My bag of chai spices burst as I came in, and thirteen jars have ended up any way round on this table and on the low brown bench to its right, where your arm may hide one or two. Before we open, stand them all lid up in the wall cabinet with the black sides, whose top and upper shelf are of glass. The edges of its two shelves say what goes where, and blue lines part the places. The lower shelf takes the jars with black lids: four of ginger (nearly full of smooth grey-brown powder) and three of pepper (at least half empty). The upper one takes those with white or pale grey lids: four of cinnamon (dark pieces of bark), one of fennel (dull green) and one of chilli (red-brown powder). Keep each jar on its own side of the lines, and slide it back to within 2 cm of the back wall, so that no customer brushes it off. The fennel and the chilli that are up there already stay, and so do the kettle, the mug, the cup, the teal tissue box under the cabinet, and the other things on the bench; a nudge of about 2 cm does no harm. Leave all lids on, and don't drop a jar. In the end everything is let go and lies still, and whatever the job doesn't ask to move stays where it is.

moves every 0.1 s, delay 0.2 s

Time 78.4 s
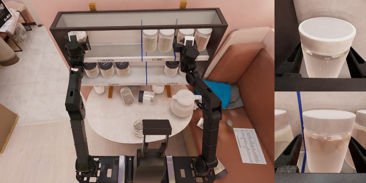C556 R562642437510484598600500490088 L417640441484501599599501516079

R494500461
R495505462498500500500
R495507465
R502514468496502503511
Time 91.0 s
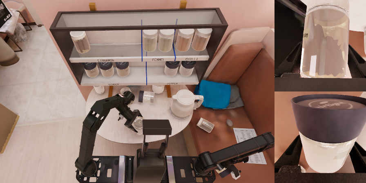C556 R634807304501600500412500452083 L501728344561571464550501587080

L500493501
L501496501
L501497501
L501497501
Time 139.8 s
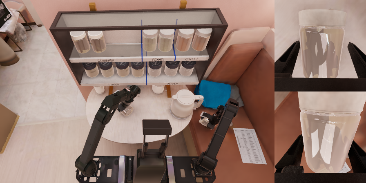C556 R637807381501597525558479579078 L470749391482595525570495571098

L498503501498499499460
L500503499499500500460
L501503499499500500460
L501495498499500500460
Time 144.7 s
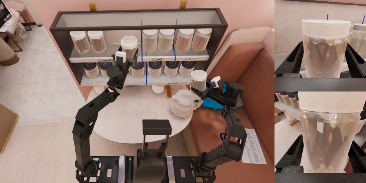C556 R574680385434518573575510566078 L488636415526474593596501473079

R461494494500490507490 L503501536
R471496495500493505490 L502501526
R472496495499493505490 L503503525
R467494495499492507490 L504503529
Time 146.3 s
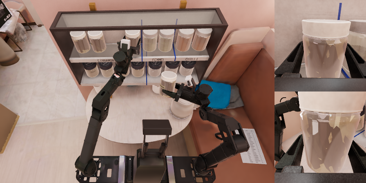C556 R531672377410496543539535585078 L491640439526474593596501473079

R491498499500498502490
R491499499
R491499499500498502490
R491498499500498502490
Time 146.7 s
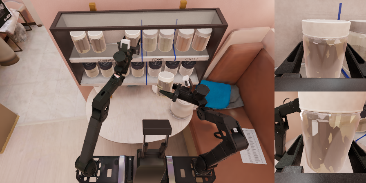C556 R527672376409494541536536586078 L491640439526474593596501473079

R494499500
R497500500
hold
hold
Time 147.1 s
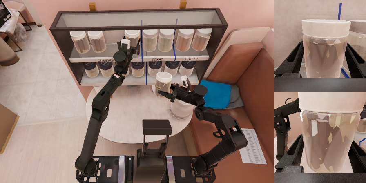C556 R525672375408493539534537586078 L491640439526474593596501473079

hold
hold
hold
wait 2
L500500500500500500514
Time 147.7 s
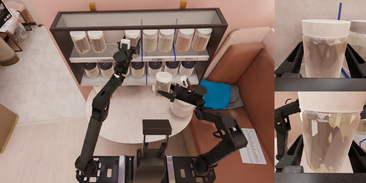C556 R525671375408493539534537586078 L491640439526474593596501473079

L500500500500500500510
L501500500500500500508
L502501499
L498500485
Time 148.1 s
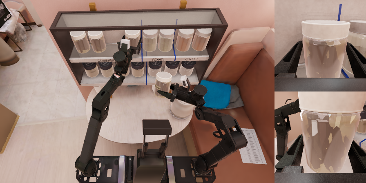C556 R525671375408493539534537586078 L491639439526473593596501473088

L494499471
L491496462
L495497474
L496503476499501501500
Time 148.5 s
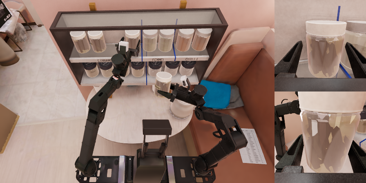C556 R525671375408493539534537586078 L488638430526472593596500473088

L495506471498502501500
L495506466498502501500
L497500467499507499511
L502505471498511499511
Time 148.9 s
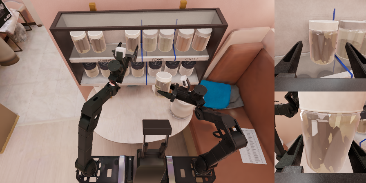C556 R525671375408493539534537586078 L486638420527473592596500472088

L507512477496515500506
L510514479495517500500
L509514482495518500500
L509514482495519500500
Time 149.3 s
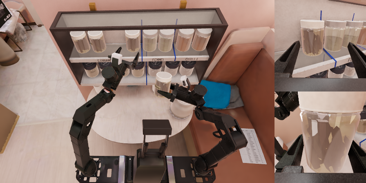C556 R525671375408493539534537586078 L489640409546476586588497452098

L508512482495518499500
L509513483495518499500
L510514484495518500500
L510515486495518500500
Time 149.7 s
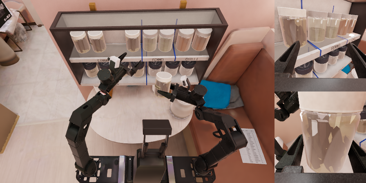C556 R525671375408493539534537586078 L494644401568480571571492430098

L510515486494518499500
L510517487494518499500
L511521489493519500500
L511523490493518501500
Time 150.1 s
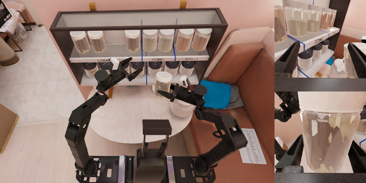C556 R525671375408493539534537586078 L499648394584482550549486414098

L511523490493518501500
L511522489493518500500
L511522488493518500500
L511522487493518501500
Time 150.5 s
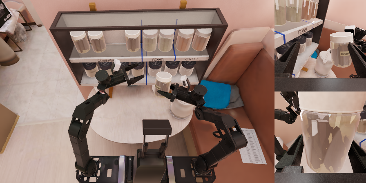C556 R525671375408493539534537586078 L503655388595486527523477405098

L507515493496510501500
L506512494496508501500
L507512491496511501500
L508511491497511500500
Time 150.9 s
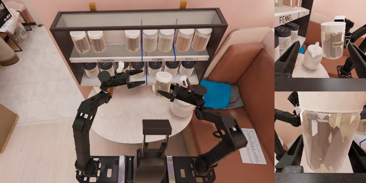C556 R525671375408493539534537586078 L506661383599488508504470405098

L507511495497507500500
L506508495498506501500
L505507494498506501500
L505506494498505501500
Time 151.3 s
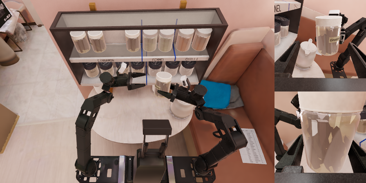C556 R525671375408493539534537586078 L508664381599489498494466406098

L505508495498505501500
L505507494497506501500
L505507495498505501500
L504504497
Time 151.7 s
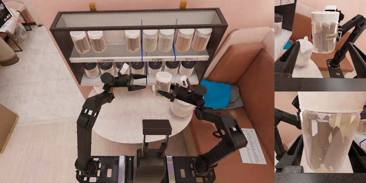C556 R525671375408493539534537586078 L509666379599490492488464408098

L502502499
L501501499
L501502500
L502502500
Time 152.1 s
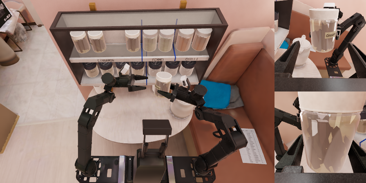C556 R525671375408493539534537586078 L510667378599490490487463408098

L502502500
L501501499
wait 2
L515499498
L530497496
L534496494
L529496495
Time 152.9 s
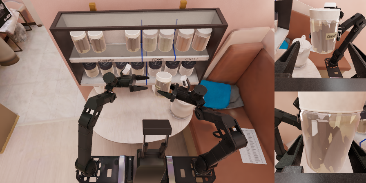C556 R525671375408493539534537586078 L515667378599490490487463408098

L523497497
L519498497
L516498498
L513498499
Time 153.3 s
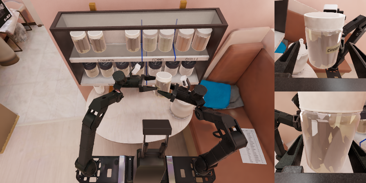C556 R525671375408493539534537586078 L526665376599490489486463408098

L510499499
L508499499
L508500500
L508499500
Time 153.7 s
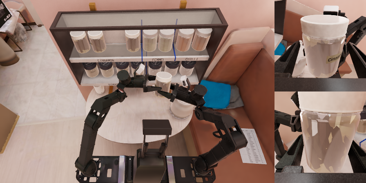C556 R525671375408493539534537586078 L530665376599490489486463408098

L508500499
L505500499
L502500500500500500460
L501500501500500500460
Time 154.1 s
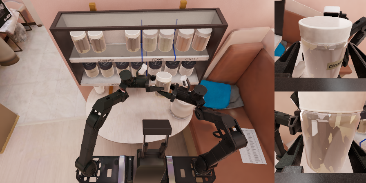C556 R525671375408493539534537586078 L532665375599490489486463408091

L500500501500500500460
L500500500500500500460
L500500500500500500460
L500500500500500500460
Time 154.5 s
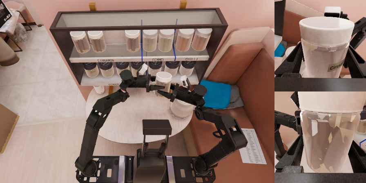C556 R525671375408493539534537587078 L532665376599490489486463408079

R500500501500500500522
R500500501500500500522
R500500500500500500518
hold
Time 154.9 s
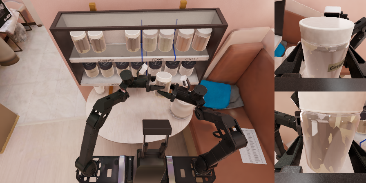C556 R525671375408492539534536587096 L532665376599490489486462408079

R514502494
R528503488
R535503486
R533502487
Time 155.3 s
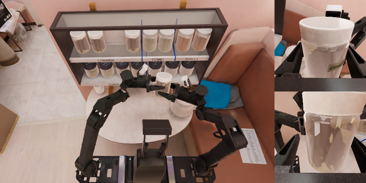C556 R530671373408492538533537587099 L533666376599491489486462409079

R531503488
R529503489 L491494504501494500490
R527503489 L482490508503487501490
R516502494 L475485508504483502490
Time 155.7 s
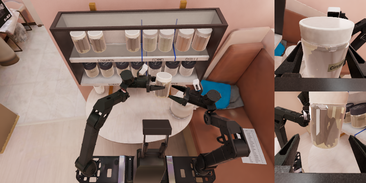C556 R542672369408492538533537587099 L532666377599491492489462408079

R506502498 L471483509504482502490
L471485509504482502490
L470487510503481502490
L470487510503481503490
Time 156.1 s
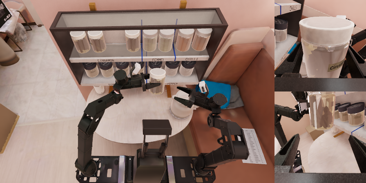C556 R546672367408492539534537587099 L521659381598493519516469406079

L470487509504481503490
L471485508504481502490
L471485508504482502490
L470487508504482503490
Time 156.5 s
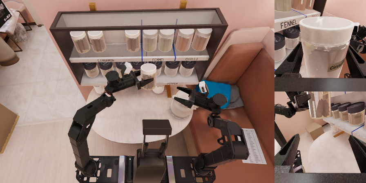C556 R546673367408492539534537587099 L511655385591495542539474412079

L470487508504481503490
L470486507504481502490
L471485507504482502490
L471486507504482503490
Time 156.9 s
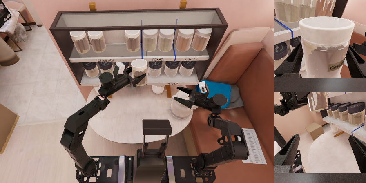C556 R546673367408492539534537587099 L498650389575496567565482426079

L470486508504482503490
L470484507505482502490
L470483507505482502490
L471483508505482502490
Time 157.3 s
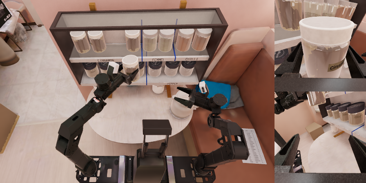C556 R546673367408492539534537587099 L488646392558496582581488442079

L471483508505482502490
L471484509505482503490
L472485509504483503490
L473485511504483502490
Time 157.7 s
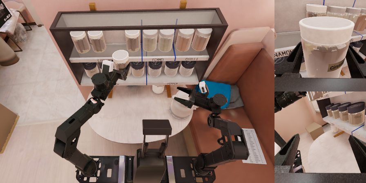C556 R546673367408492539534537587099 L475640396532492594595496468079

L474487514504484502490
L482491521503488501490
L488496527502491501490
L495500534501495501490
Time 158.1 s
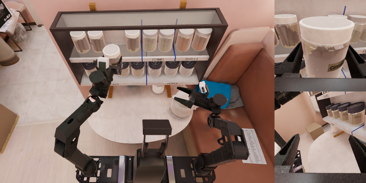C556 R546673367408492539534537587099 L466635402514488598599500486079

L498501537
L500502532
L500503532
L500504536
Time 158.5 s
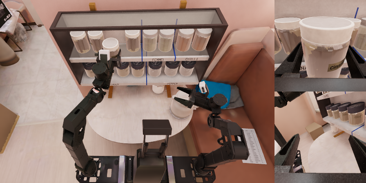C556 R546673367408492539534537587099 L466637413511488599599501489079

L499501531
L499502530
L500502529
L499500520
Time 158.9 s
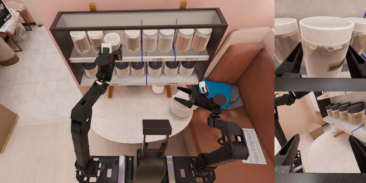C556 R546673367408492539534537587099 L467638427511488599599501489079

L499501516
L499500515
L498501516
L498502514
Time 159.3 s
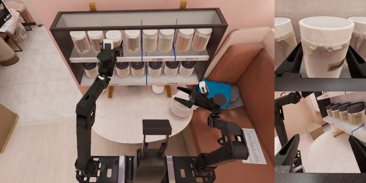C556 R546673367408492539534537587099 L467638432511488599599501489079

L499503511
L499502509
L498500508
L498499508
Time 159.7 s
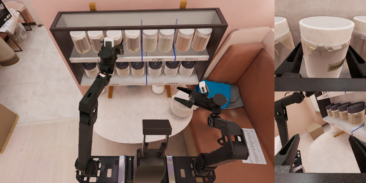C556 R546673367408492539534537587099 L467641437511489599599501490079

L498501509
L499501507
L498500503
L498500501
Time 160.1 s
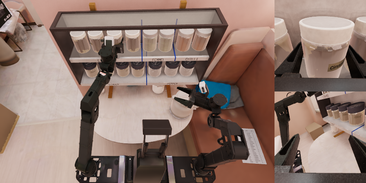C556 R546673367408492539534537587099 L467641440511488599599501490079

L498500501
L498499501
L498500501
hold
hold
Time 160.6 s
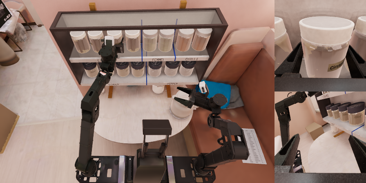C556 R546673367408492539534537587099 L467641440510488599599501490079

hold
hold
L500500500500500500514
L500500500500500500509
L501499500500500500507
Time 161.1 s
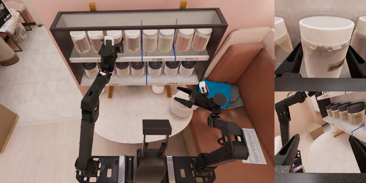C556 R546673367408492539534537587099 L466641440510488599599501490084

L502500500
L502500492
L501501485
L499500477
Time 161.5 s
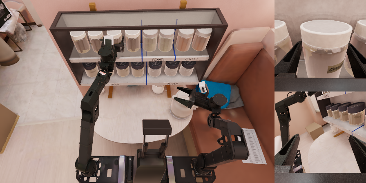C556 R546673367408492539534537587099 L466640439510487599599501490088

L499497472
L500499481
L500501485499500500511
L500502485499500500511
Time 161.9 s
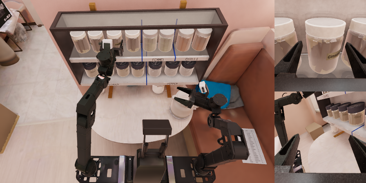C556 R546673367408492539534537587099 L465638430510486599599500490090

L501504485499500501507
L501500485
L500500488
L501501490
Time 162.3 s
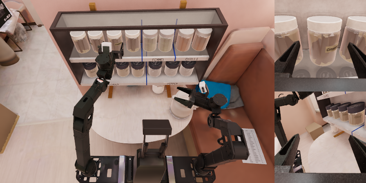C556 R546673367408492539534537587099 L465639426510487599600500490098

L501501492
L501501492
L501500491
L501501493
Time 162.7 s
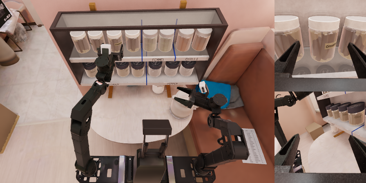C556 R546673367408492539534537587099 L465639422510487599600500490098

L501501496
L501501498
L501501499
hold
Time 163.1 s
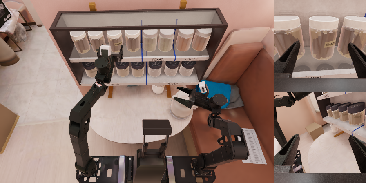C556 R546673367408492539534537587099 L465639421510487599600500490098

L501501499
hold
hold
hold
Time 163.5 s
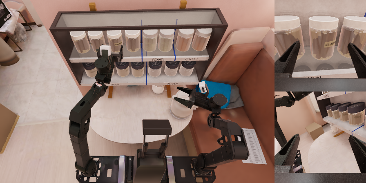C556 R546673367408492539534537587099 L465638421510487599599500490098

hold
hold
hold
hold
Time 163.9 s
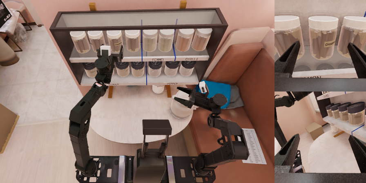C556 R546673367408492539534537587099 L465639421510487599599500490098

hold
hold
hold
hold
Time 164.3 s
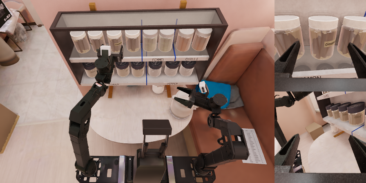C556 R546673367408492539534537587099 L465639421510487599600500490098

done
